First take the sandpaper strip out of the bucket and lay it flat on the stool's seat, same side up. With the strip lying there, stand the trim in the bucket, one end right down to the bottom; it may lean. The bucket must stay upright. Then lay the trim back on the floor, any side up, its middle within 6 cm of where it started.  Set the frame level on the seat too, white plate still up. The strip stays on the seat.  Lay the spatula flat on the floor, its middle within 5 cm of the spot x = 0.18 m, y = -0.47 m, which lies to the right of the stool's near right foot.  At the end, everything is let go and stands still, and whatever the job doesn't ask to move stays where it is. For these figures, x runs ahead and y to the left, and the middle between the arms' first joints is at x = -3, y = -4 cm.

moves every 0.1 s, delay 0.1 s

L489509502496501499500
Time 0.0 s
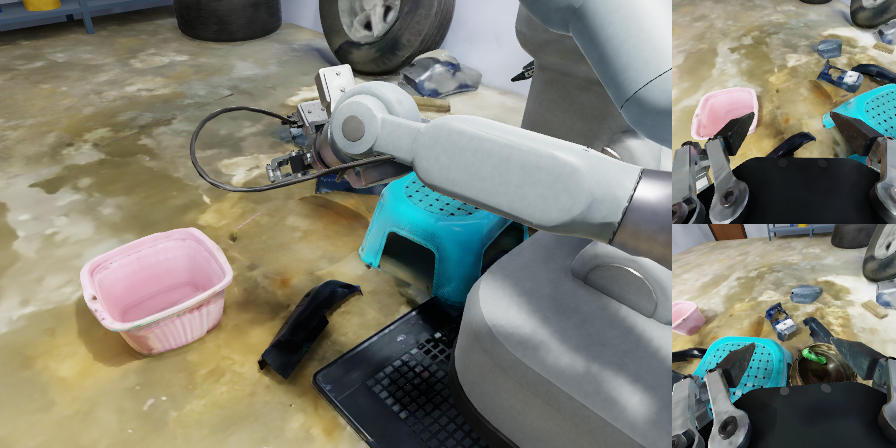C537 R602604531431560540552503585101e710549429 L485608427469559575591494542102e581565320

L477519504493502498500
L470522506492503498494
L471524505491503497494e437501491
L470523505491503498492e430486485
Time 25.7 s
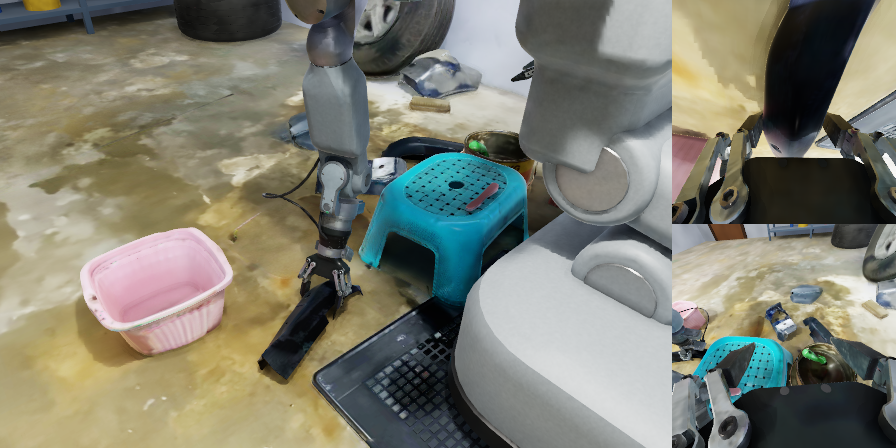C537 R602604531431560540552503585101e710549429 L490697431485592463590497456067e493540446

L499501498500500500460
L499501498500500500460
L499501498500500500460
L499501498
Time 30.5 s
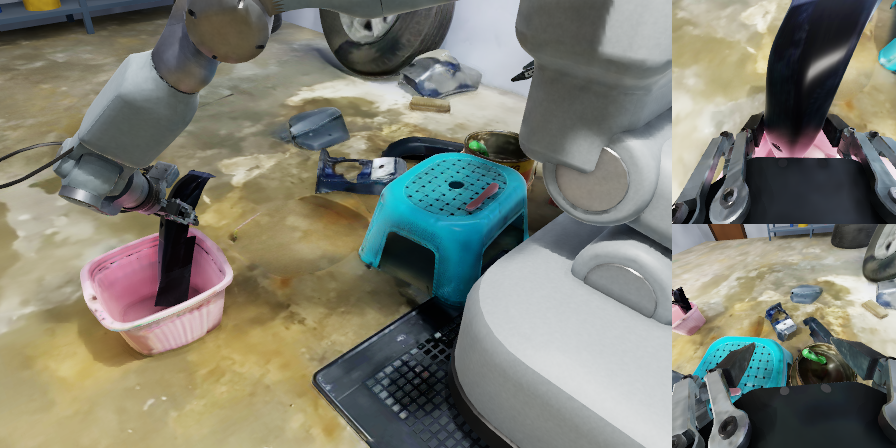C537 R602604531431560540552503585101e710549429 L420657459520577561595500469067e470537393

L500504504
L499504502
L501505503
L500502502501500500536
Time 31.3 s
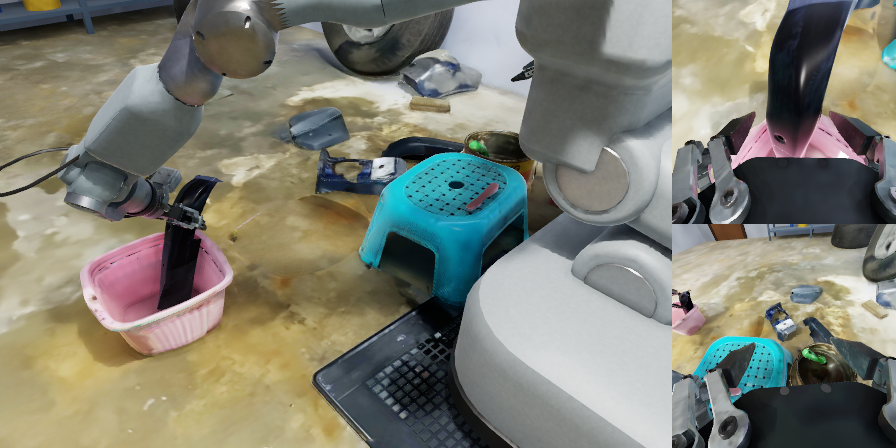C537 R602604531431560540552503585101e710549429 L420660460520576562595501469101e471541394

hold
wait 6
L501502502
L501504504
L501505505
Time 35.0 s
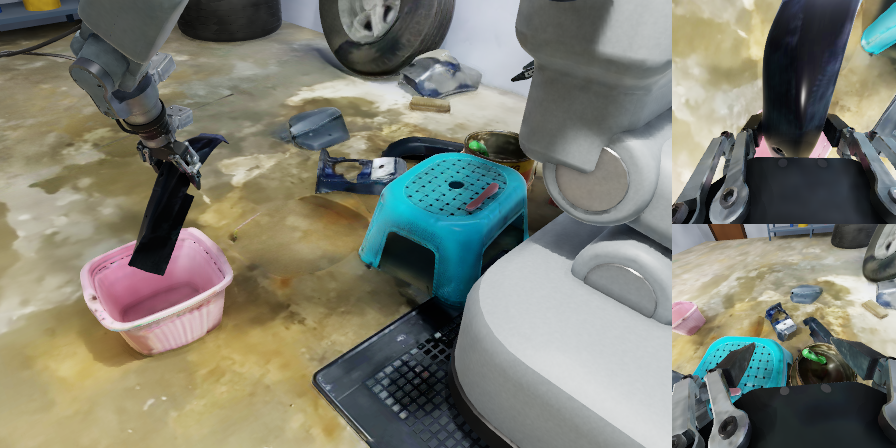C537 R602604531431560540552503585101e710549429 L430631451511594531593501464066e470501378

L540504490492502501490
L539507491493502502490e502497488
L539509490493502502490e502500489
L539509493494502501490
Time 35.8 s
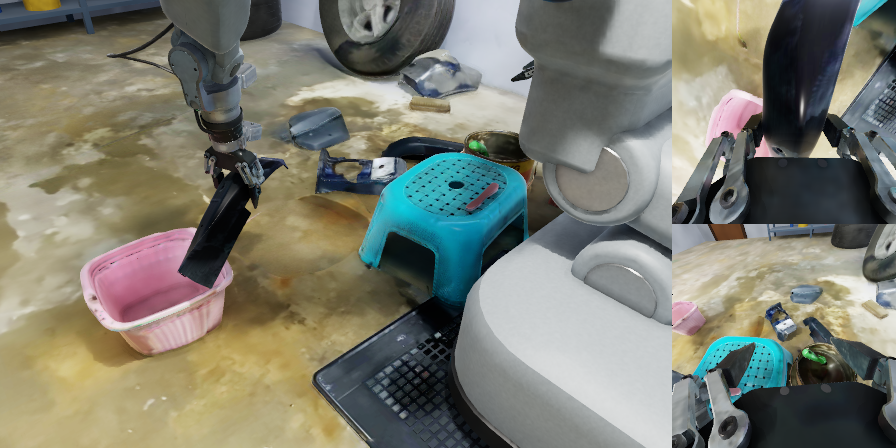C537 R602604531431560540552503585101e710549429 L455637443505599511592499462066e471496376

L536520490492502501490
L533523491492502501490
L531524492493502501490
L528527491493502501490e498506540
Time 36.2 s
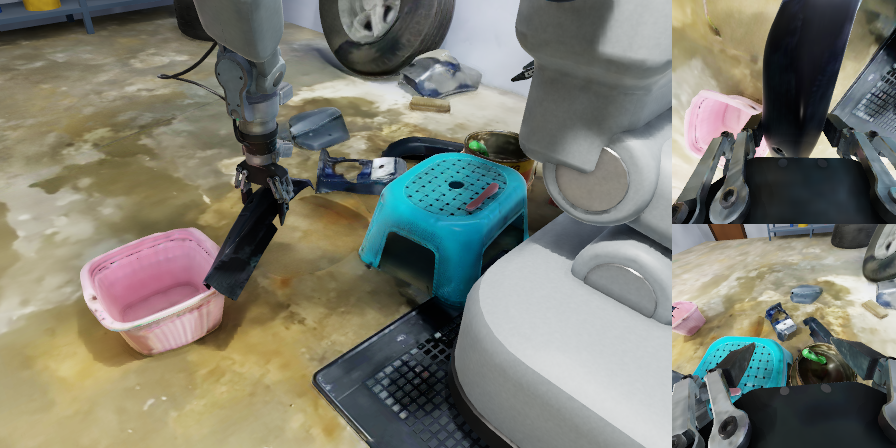C537 R602604531431560540552503585101e710549429 L469646439502600499592498460066e470499386

L526529491493502502490e500507546
L521531490492503502490
L521534488492502501490
L516535493493501502490
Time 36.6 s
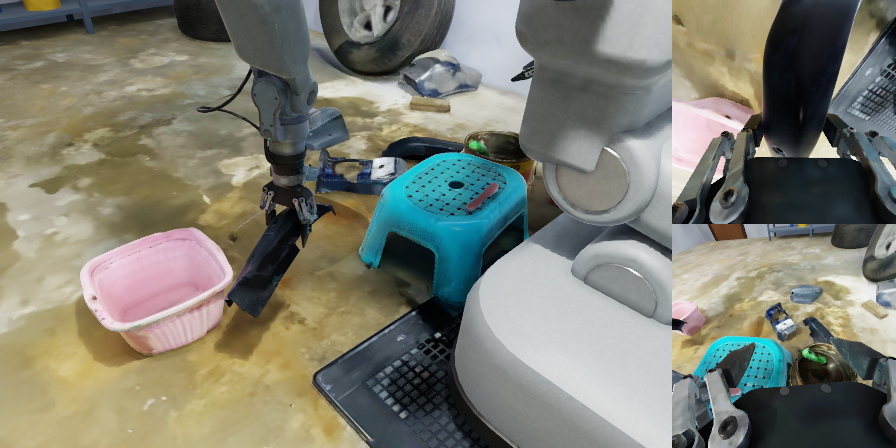C537 R602604531431560540552503585101e710549429 L478658435499599489591496458066e470504401

L514535495494501502490e506523542
L513535495494501502490e509523545
L510535492493501503490
L510536491493501502490
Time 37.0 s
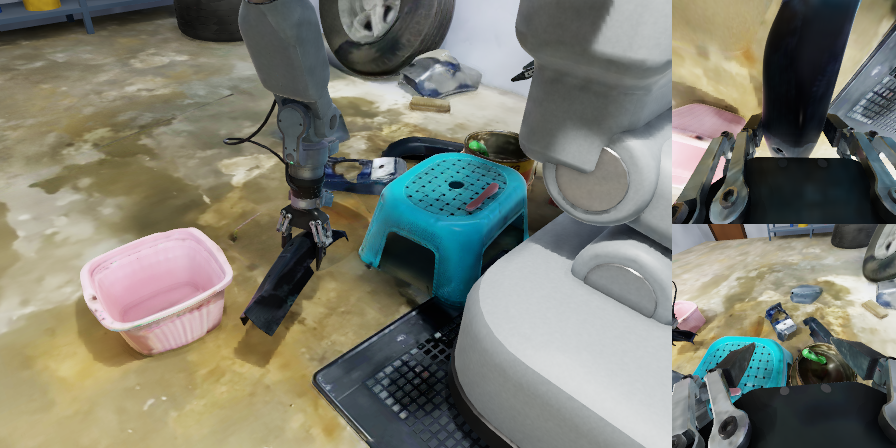C537 R602604531431560540552503585101e710549429 L483669434496598482590495458066e472513414

L512536494494501501490e515531535
L511534496495501502490e518529537
L507531495495501503490
L505524493495501502490
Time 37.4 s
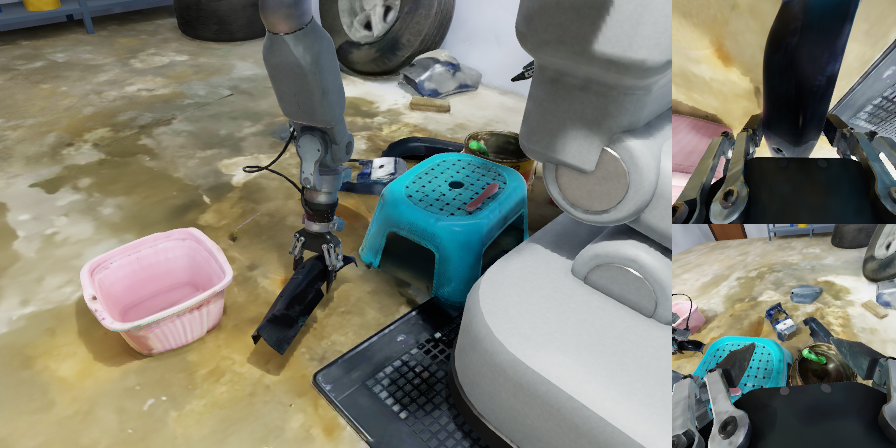C537 R602604531431560540552503585101e710549429 L488684431493596473590494457066e478525428

L504519497497501501490e515515522
L503516500e515511522
L500515498498500501490
L499513496
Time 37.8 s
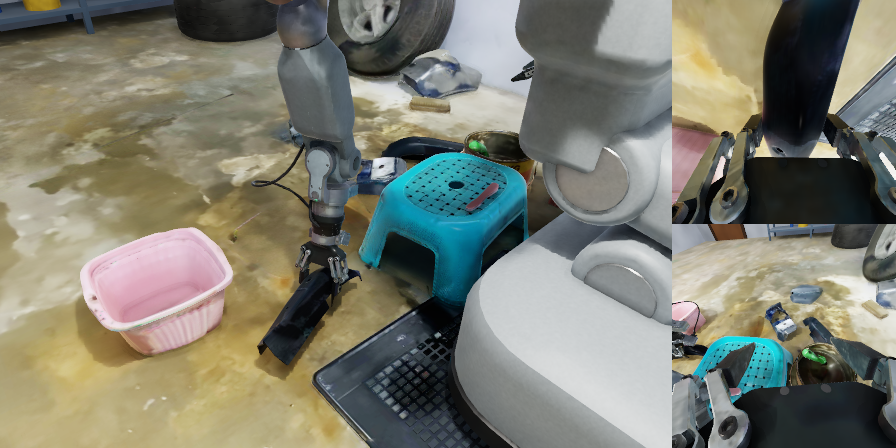C537 R602604531431560540552503585101e710549429 L489690430492595470590494457066e482531435

L502511499
L502506499e507503510
L502505500e508502511
L498505500
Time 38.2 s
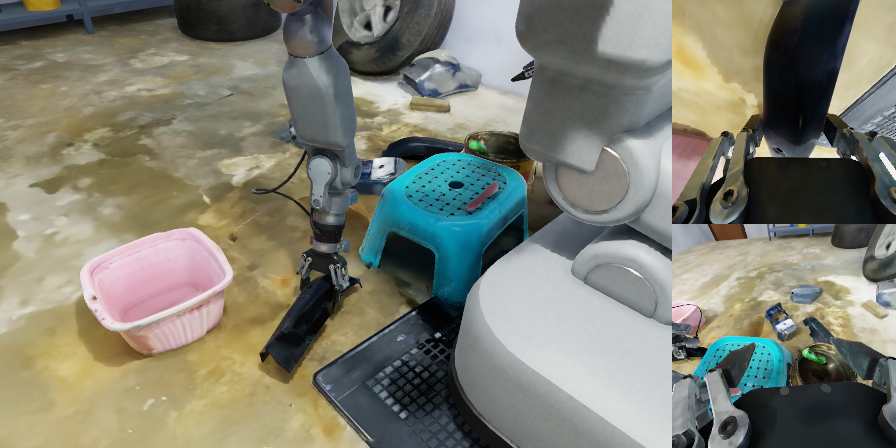C537 R602604531431560540552503585101e710549429 L490693430492595469590493457066e484534437

L497507500
L501508499
L502507499
L501504500500501500536
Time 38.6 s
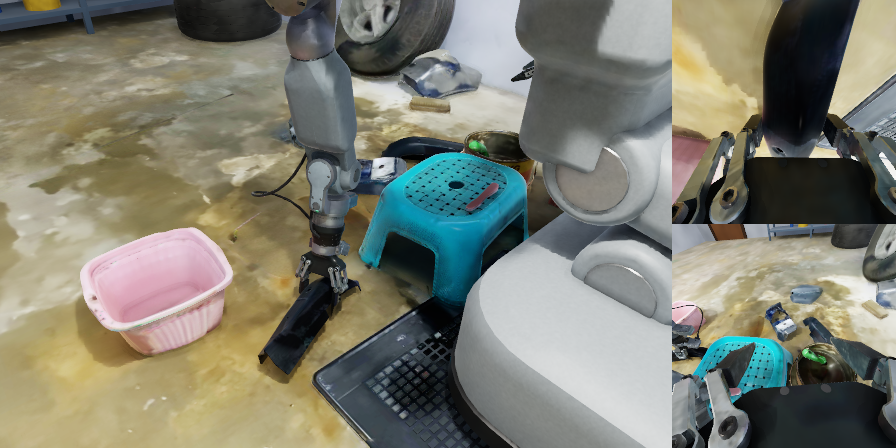C537 R602604531431560540552503585101e710549429 L489695430492595469590494457066e486535438

L501503500500501500536
L501502500500500500532
L501502500500500500513
hold
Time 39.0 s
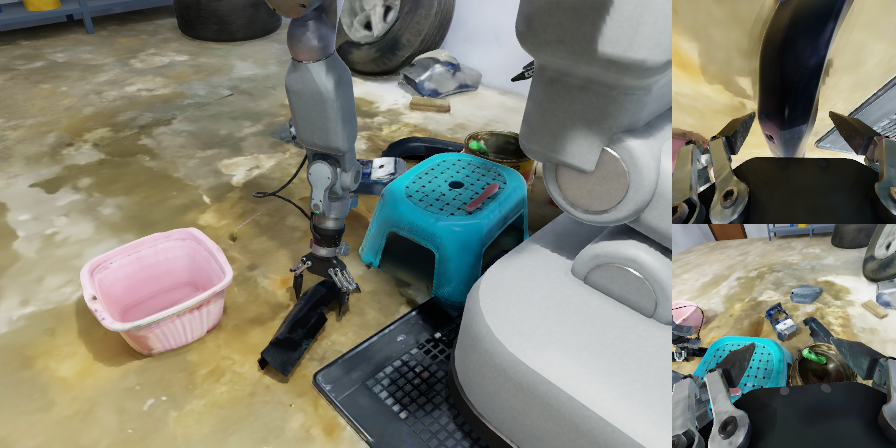C537 R602604531431560540552503585101e710549429 L490695430492595469590494456100e486536438

hold
hold
hold
hold
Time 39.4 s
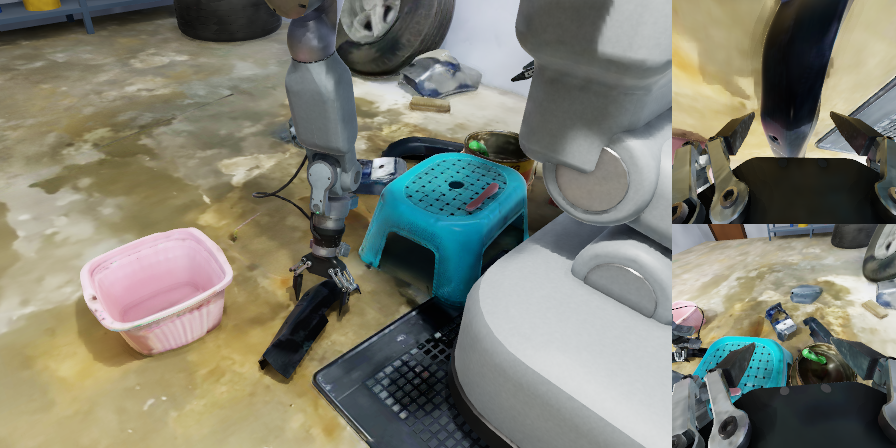C537 R602604531431560540552503585101e710550430 L490696430492595469590494456101e486535438

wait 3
R491507503499499498496 L502486504
R482513505499498497500 L503471508
R480513505499498497500 L503468511
R482513504498499497494e506505536 L503467509
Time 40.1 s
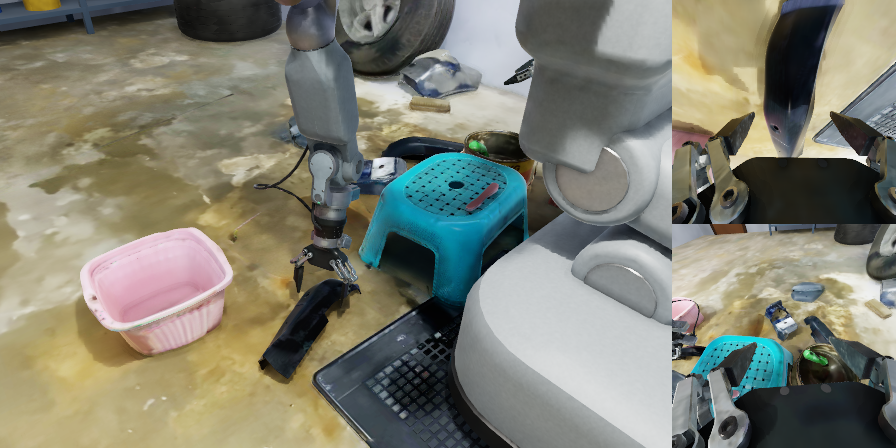C537 R598607533432562539551502586098e711553436 L490689432491595469590494456101e485530439

R481513505499498497495e507502541 L504464505
R480515504499497497500 L503462506
R481516505498498497494 L503462504e502462503
R480515505498498497495e500505543 L502462501e504461503
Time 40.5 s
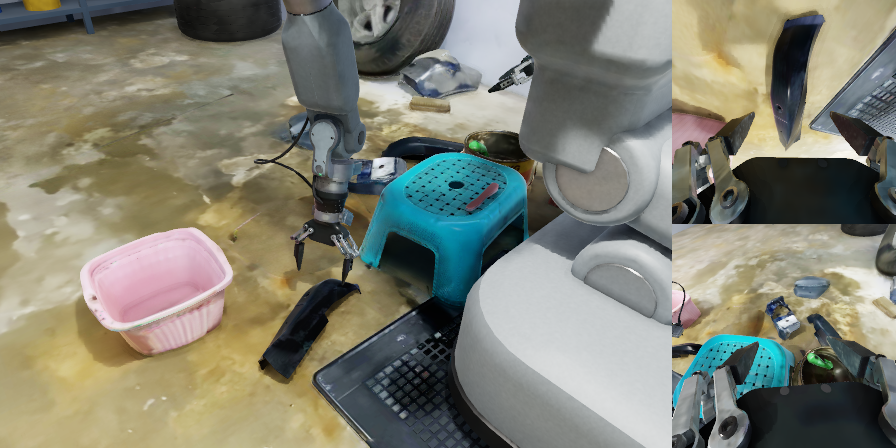C537 R591612535434566536549501587093e712556450 L491676435492595469590494457101e484517439

R480514506499498497500e500500547 L499461499
R488510503499499497500 L501475498
R485513504498499497500 L501490498
R476518506498498496500e490505550 L501498497e507496508
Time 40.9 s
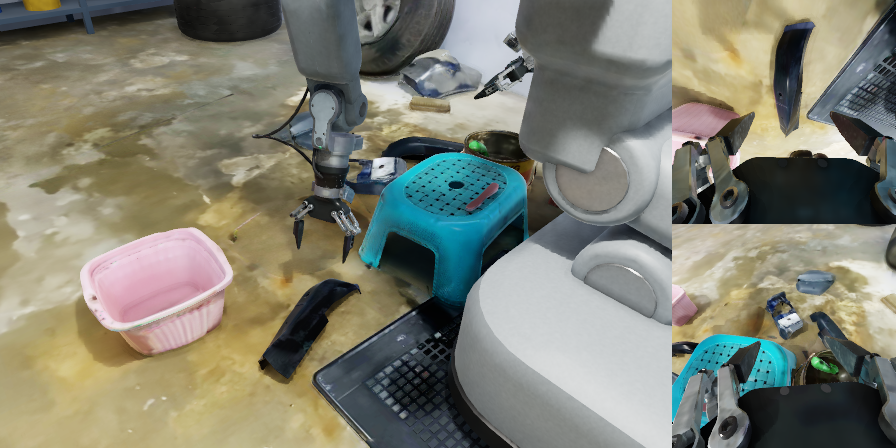C537 R584617537436569534548501588089e710558465 L491664435491595470590494456101e485506439

R471521509498497495492e485504560 L500499498e508496509
R471523508499496494492 L499499499
R471523509498497494489 L499499498
R471522509498497495494e474508548
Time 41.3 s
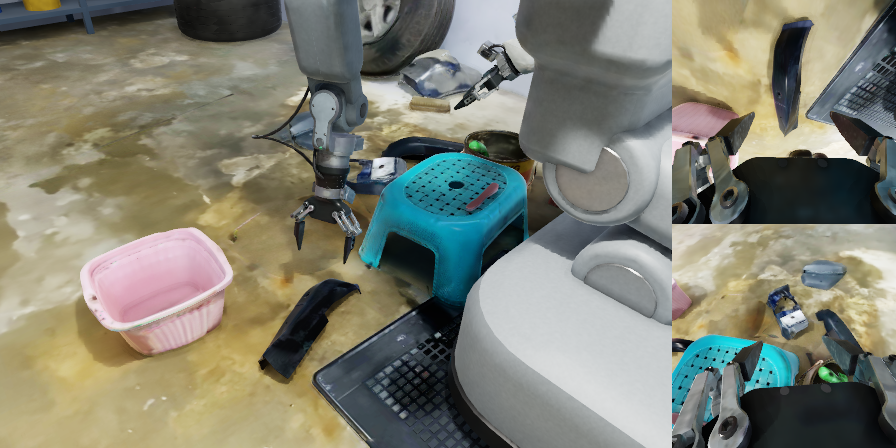C537 R573625539440574529544501590082e704562483 L492664435492595469590494456101e486505441

R471521511499497495492
R472522510499497494495
R472522509498498494492e468495549
R473522511499498494494 Le504498504
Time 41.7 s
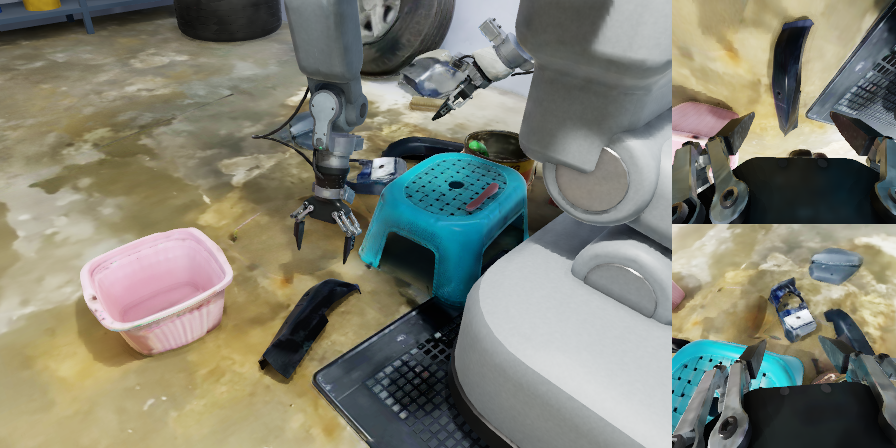C537 R559634543445580524541501591072e690564503 L491664435492595469590494456101e487505441

R472522512499497495492 Le504498504
R472523510498497495495e462495537
R473523512498498494493e460492536
R472522513499498494495
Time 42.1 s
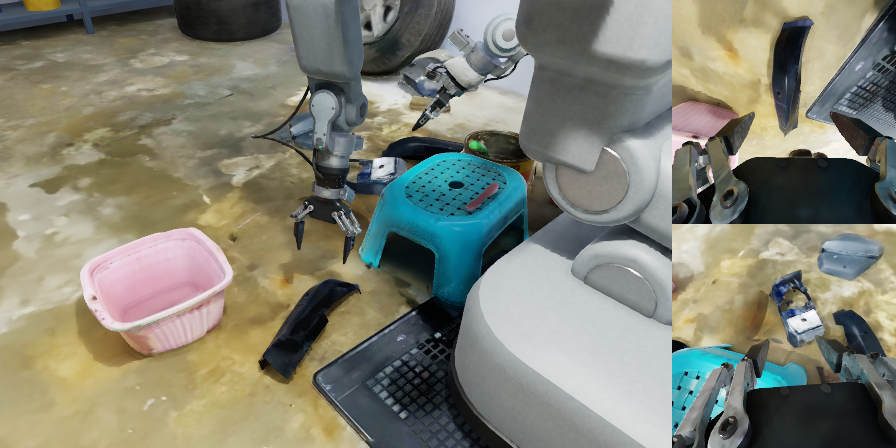C537 R548643546450584520538500593064e675563518 L491664435492595469590494456101e487504442

R471522512499497494492
R473523511498497494494e456493526
R474522513499498494492
R473522513499498494494
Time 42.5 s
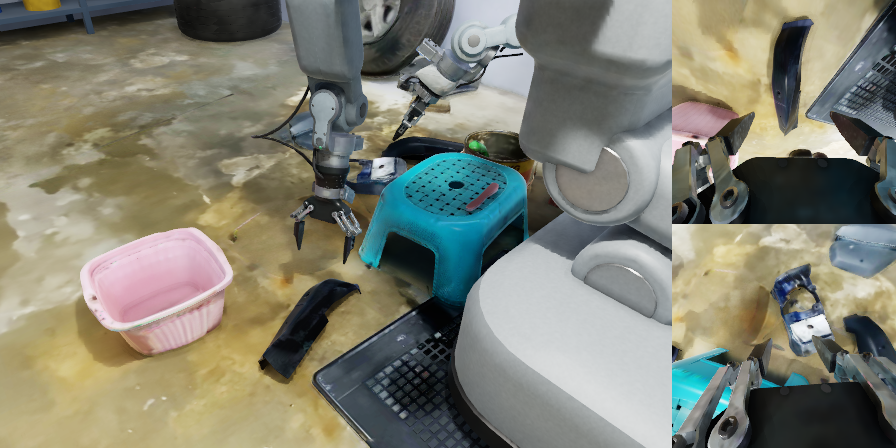C537 R537651549455588516534500594057e660561527 L491664435492595469590494456101e487504442

R473523510498497493491e450488519
R474522513498497493493
R475522515499498494493
R476524514499498494495
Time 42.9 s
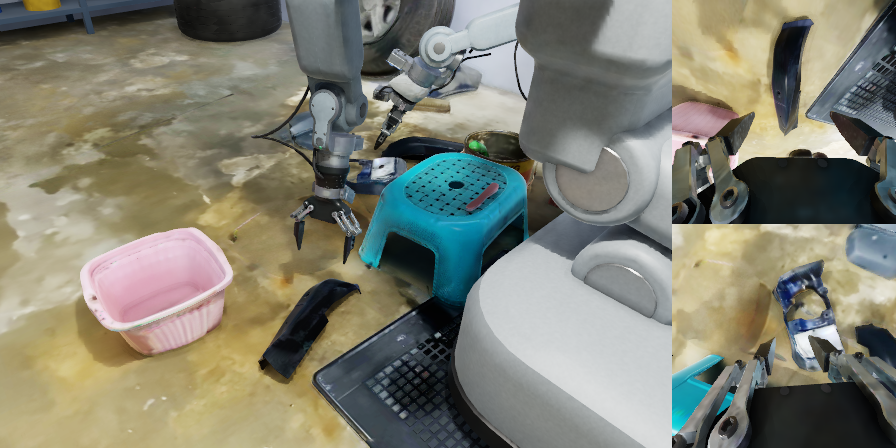C537 R524660552463592510530501596046e639559533 L491664435492595469590494456101e487504442

R487516510500499496500
R490513510
R488516507e474493502
R484516503500499499500e469490502
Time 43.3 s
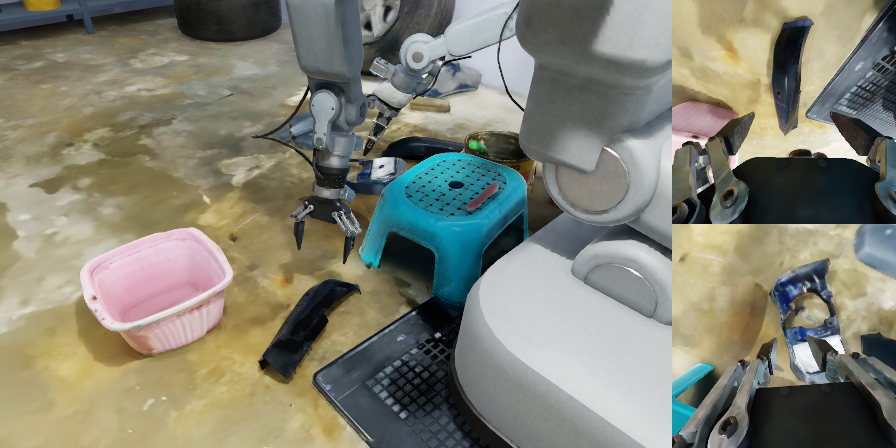C537 R517667554465593509529502596044e627558534 L491664435492595469590494456101e487504442

R493509507
R496508507
R494509503
R493509500e481492500
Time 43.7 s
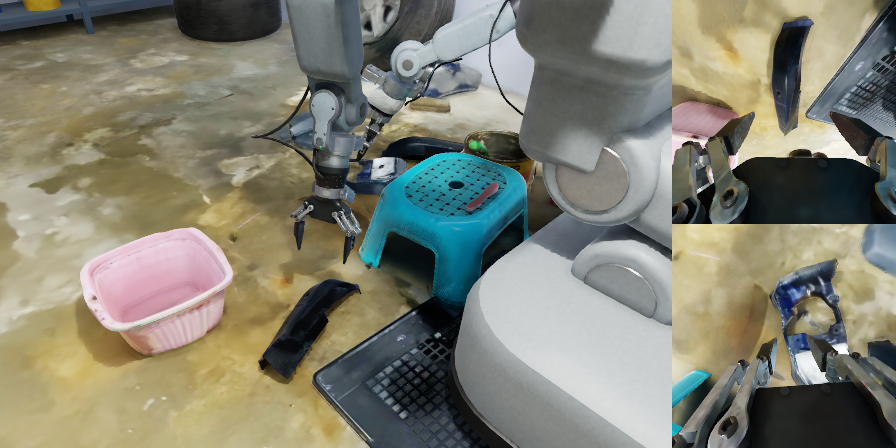C537 R514670555466594510528500596044e620556534 L491664435492595469590494456101e487504442

R496509501499499499500e482489502
R498506505
R497505506
R497506502
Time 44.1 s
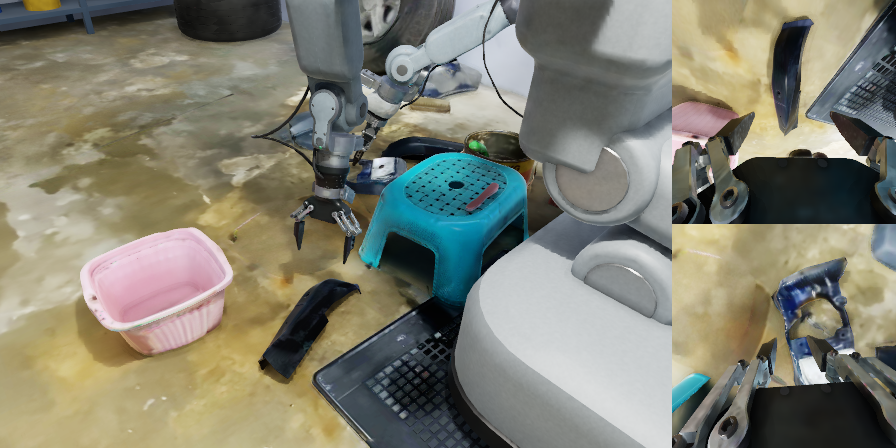C537 R512673555467594508527501596044e614554533 L491664435492595469590494456101e487504442

R497506500e487493500
R497506500e486491500
R499502504
R500500504
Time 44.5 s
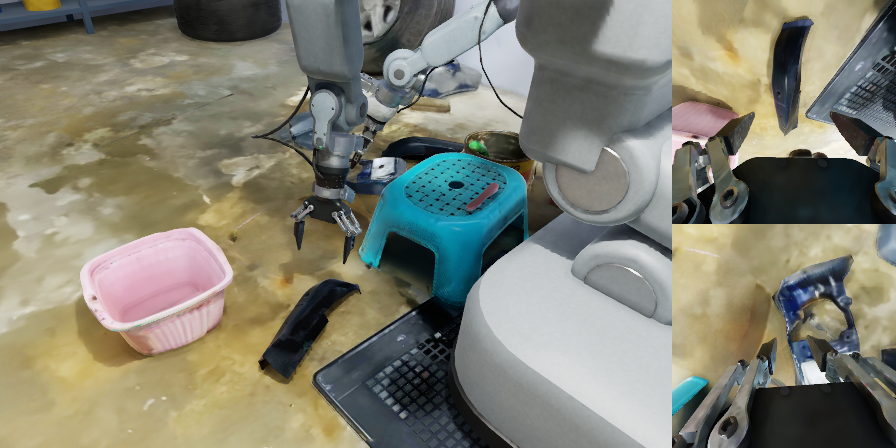C537 R511675555467594508527501596044e610553533 L491664435492595469590494456101e487504442

hold
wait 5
R497512499
R495523498
R497530497
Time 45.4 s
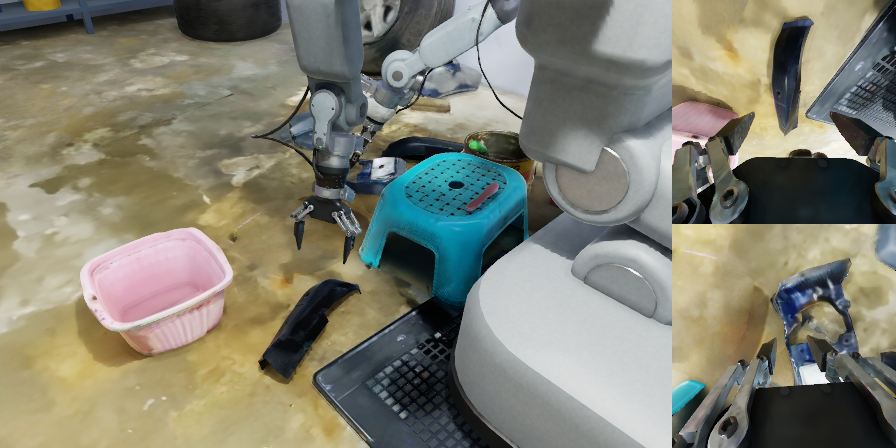C537 R509679555466594508526501596044e607555531 L491664435492595469590494456101e487504442

R500527501
R500520504
R500516504
R500514502
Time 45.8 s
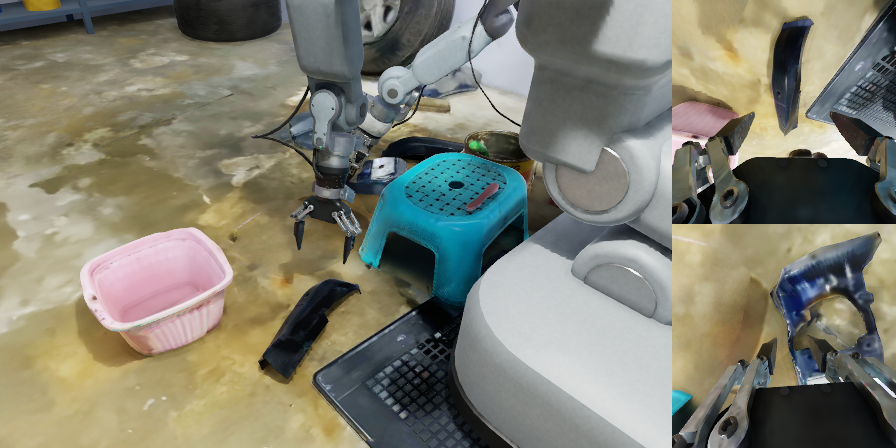C537 R507687555466594508527501596044e602560526 L491664435492595469590494456101e487504442

R500512501
R501510501
R501509501
R501509500
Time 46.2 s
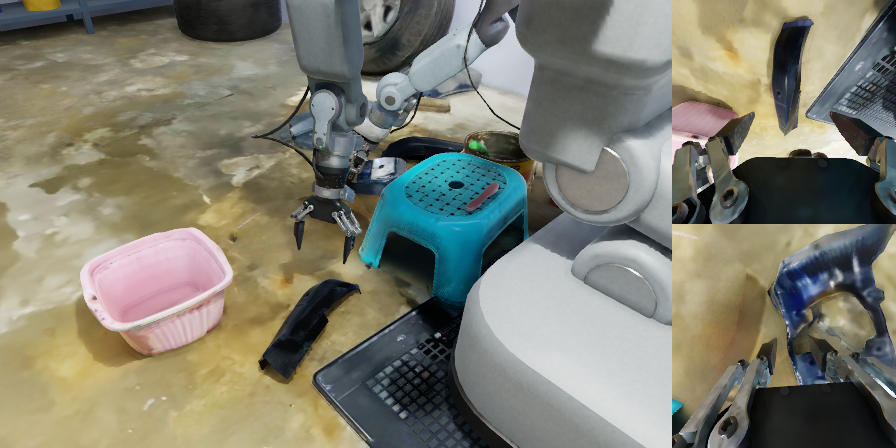C537 R507690556466594508527501596044e599562523 L491664435492595469590494456101e487504442

R500508500
R500507500
R501506501
R502505500500499499460
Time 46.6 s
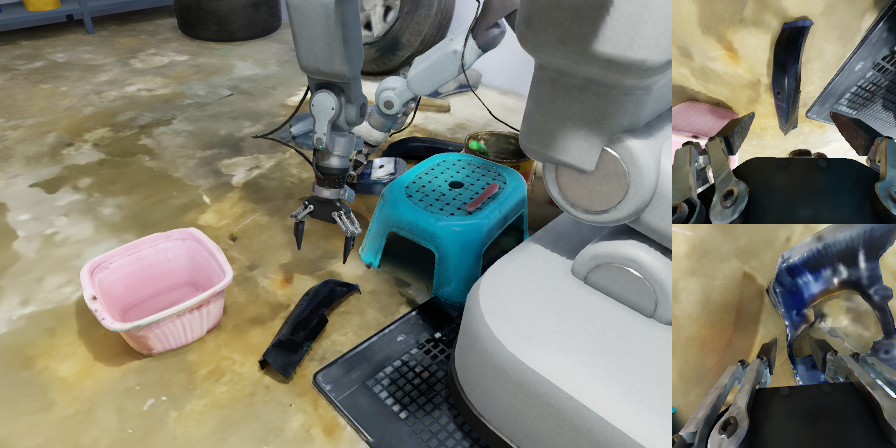C537 R507692556466594508527501596044e597564520 L491664435492595469590494456101e487504442

R501503499500499499460
R501502499500500500467
R502502499500500500486
R501501499500500500489
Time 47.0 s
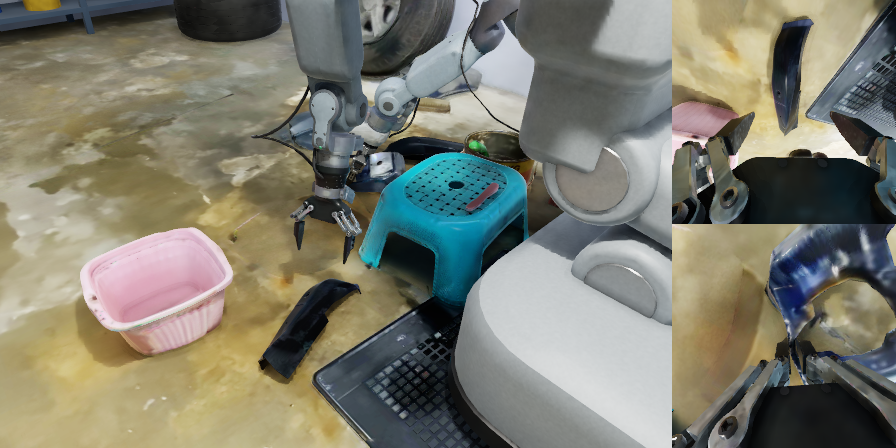C537 R507693556467594508526501597011e596564519 L491664435492595469590494456101e487504442

R501501499500500499489
R501501499500500499489
R501501499
R501501499
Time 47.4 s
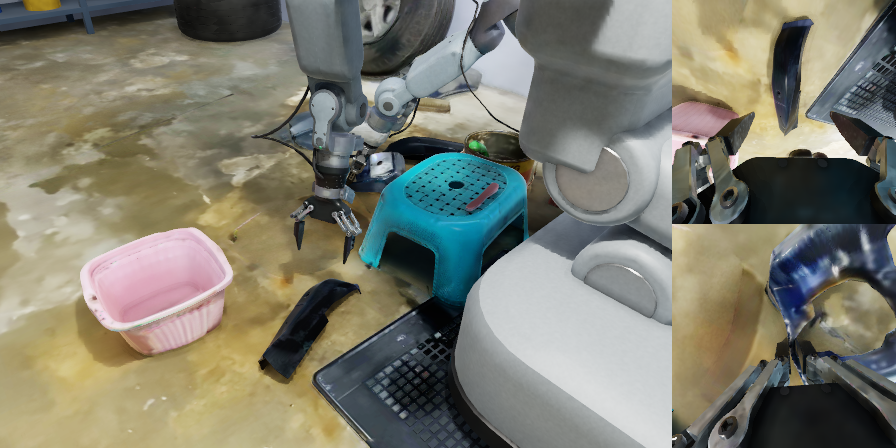C537 R507693556467594508526501597011e597563521 L491664435492595469590494456101e487504442

R501501499
R501501499
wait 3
R503485494500492500490
R504470489500484500490
R507456486499481501490
R510453480498481501490
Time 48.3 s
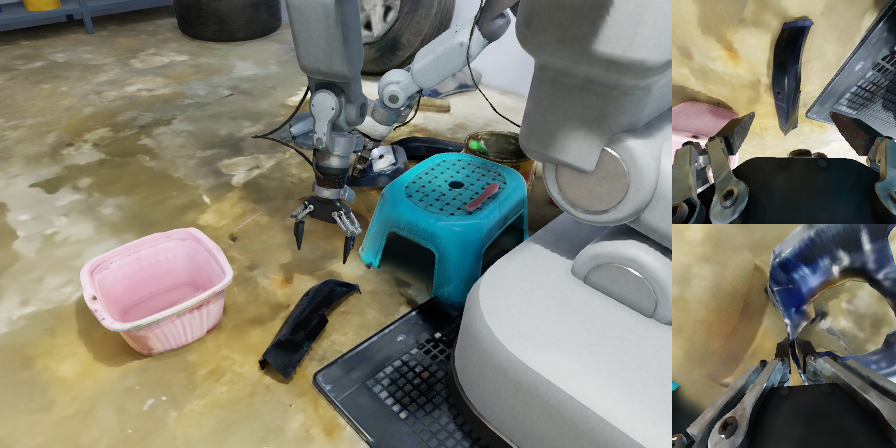C537 R510684553467594503510500600011e603555528 L491664435492595469590494456101e487504442

R521453473497482500490
R526453471497483500490
R529452470497484500490
R529452470497484500490
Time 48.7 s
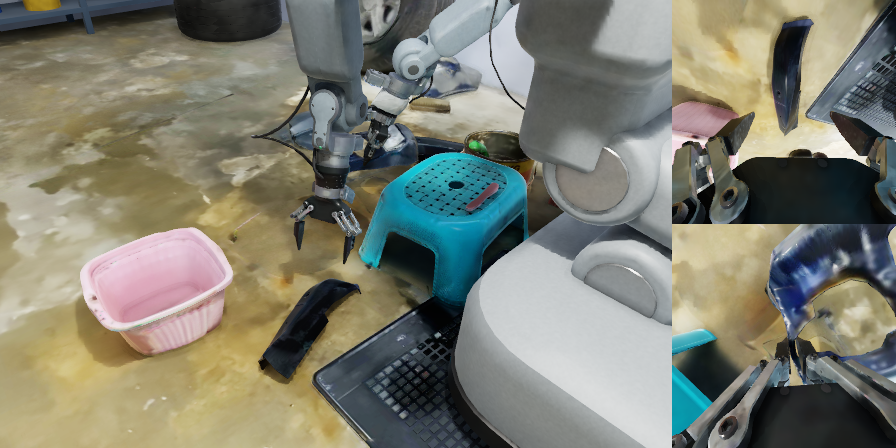C537 R521666545469595493486503599011e616539539 L491664435492595469590494456101e487504442

R529451469497484500490
R529452471497484500490
R530457466497483500490
R532461463497483500490
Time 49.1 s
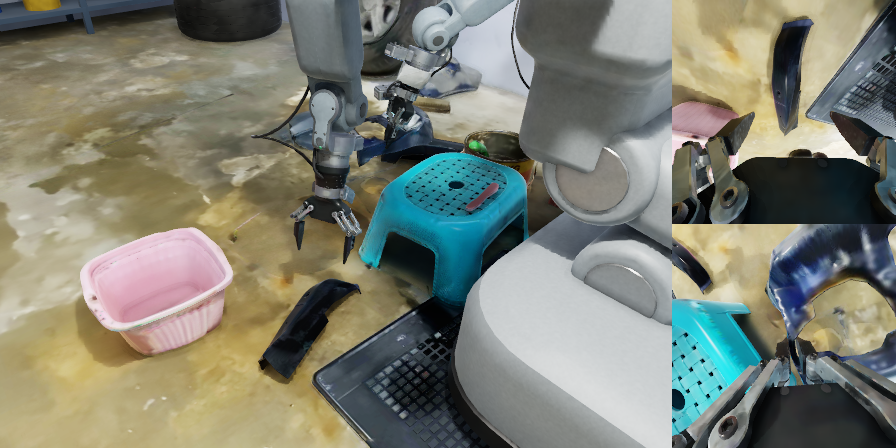C537 R534648534473595483464506593011e629524544 L491664435492595469590494456101e487504442

R527471462497488500490
R521480467498493501490
R520488467499496501490
R520491467499497500490
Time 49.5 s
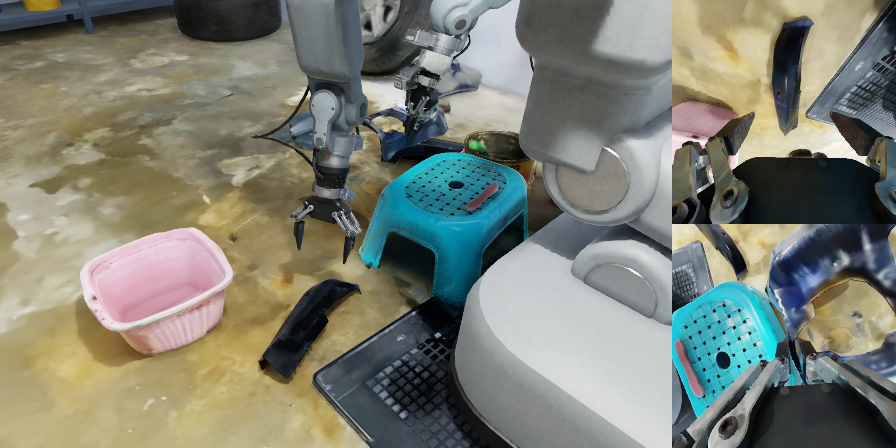C537 R543641523475594478454508588011e637517544 L491664435492595469590494456101e487504442

R519494465499497500490e510490499
R517496465499497501490e507491499
R518498465499496501490
R518499464499497500490
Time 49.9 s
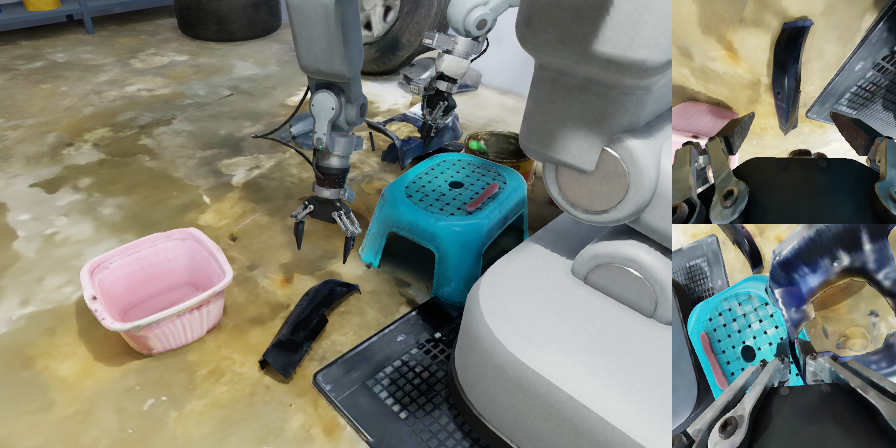C537 R551640510476594477451509587011e641515544 L491664435492595469590494456101e487504442

R518499464499497500490
R519500463498497500490
R519500464498497500490e502496500
R518500464498497500490e499495500
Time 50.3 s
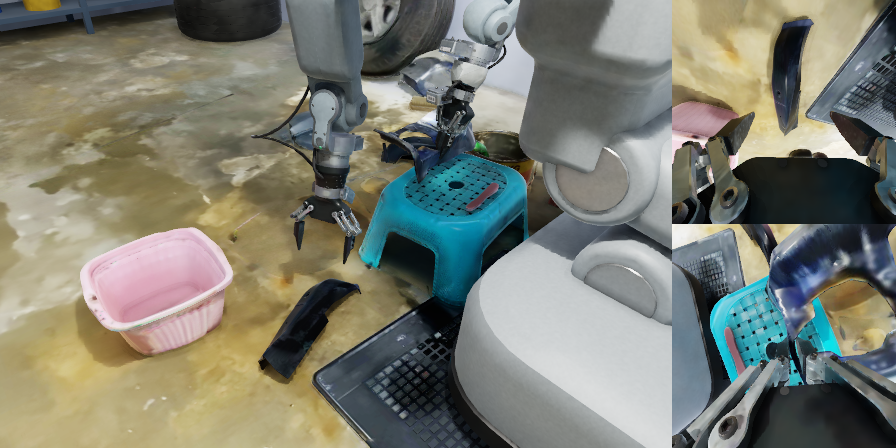C537 R558640498477594476448509585011e644515544 L491664435492595469590494456101e487504442

R517499465499497501490
R515499469
R513500475498498500490e495496500
R509504482e488494501
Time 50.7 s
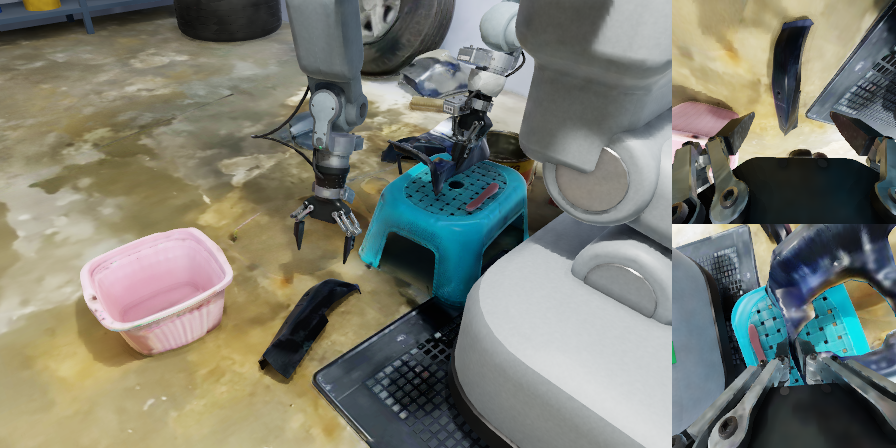C537 R565641486478594475446510584011e645515544 L491664435492595469590494456101e487504442

R505506489
R506507490
R504506490
R502504492e487495501
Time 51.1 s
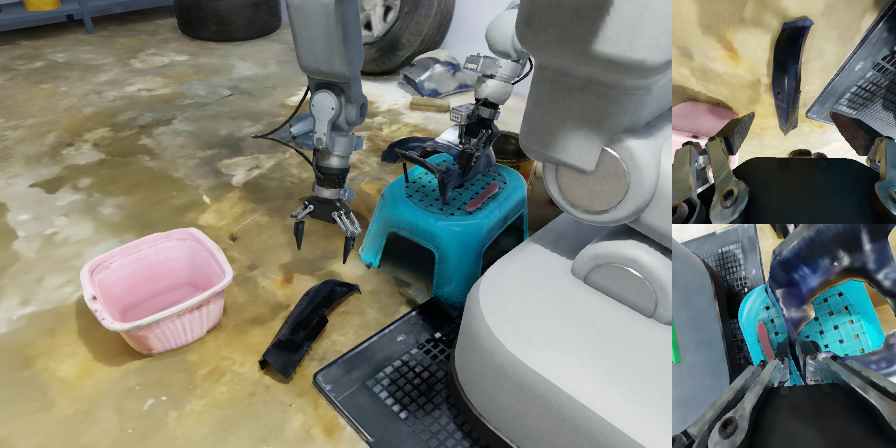C537 R568644482478594474445510583011e641514544 L491664435492595469590494456101e487504442

R501503494e485492501
R501504498
R501505498
R499505498
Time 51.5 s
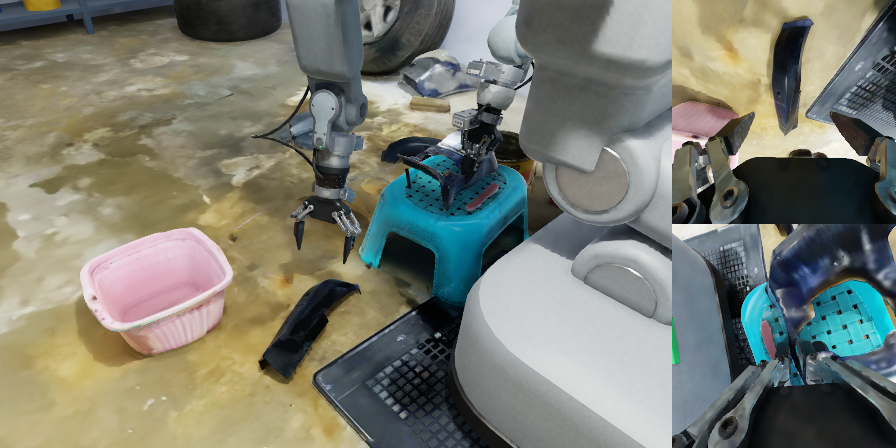C537 R569646480478594474445510583011e637514544 L491664435492595469590494456101e487504442

R500506498e490499500
R499503499e490496500
R499501501500499500533
R498499501500500501533
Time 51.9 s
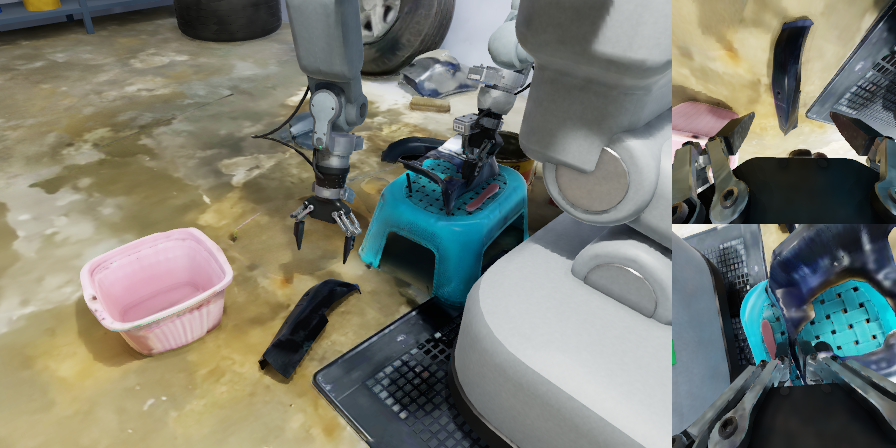C537 R569648480479594474444510583015e635514544 L491664435492595469590494456101e487504442

R498499500500500501528
R499499499500500500510
R499499499
R499499499
